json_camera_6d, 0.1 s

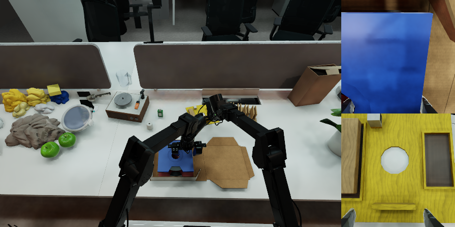R 204 29 997, -15 17 97, 97 -16 18, 66. L 72 195 829, 2 67 75, 100 -1 -1, 61. Camera 819, -2 -66 -75
{"right": {"position": [0.204, 0.029, 0.997], "rotation": [-0.190, -0.972, 0.141, 0.970, -0.163, 0.182], "gripper": 0.066}, "left": {"position": [0.072, 0.195, 0.829], "rotation": [0.002, -0.747, 0.665, 1.000, -0.010, -0.014], "gripper": 0.061}}

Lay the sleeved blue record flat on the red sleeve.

{"right": {"position": [0.205, 0.032, 1.003], "rotation": [-0.202, -0.968, 0.148, 0.972, -0.180, 0.151], "gripper": 0.066}, "left": {"position": [0.072, 0.195, 0.829], "rotation": [0.001, -0.747, 0.664, 1.000, -0.011, -0.014], "gripper": 0.020}}
